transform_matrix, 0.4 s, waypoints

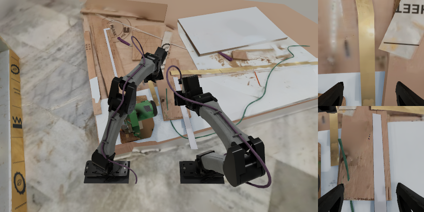R 322 -138 180, 63 10 -77, 16 -99 0, 63. L 502 22 86, 35 8 -93, 26 -97 1, 60. Camera -150 -4 903, 49 -2 -87, 0 -100 2
right matrix: 0.764 0.157 0.626 0.322 0.119 -0.988 0.102 -0.138 0.634 -0.003 -0.773 0.180; gripper: 0.063
left matrix: 0.902 0.255 0.349 0.502 0.242 -0.967 0.080 0.022 0.358 0.012 -0.933 0.086; gripper: 0.060

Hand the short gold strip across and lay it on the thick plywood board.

right matrix: 0.768 0.162 0.619 0.322 0.127 -0.987 0.100 -0.138 0.627 0.002 -0.779 0.180
left matrix: 0.899 0.274 0.341 0.496 0.250 -0.961 0.116 0.027 0.360 -0.019 -0.933 0.084; gripper: 0.059
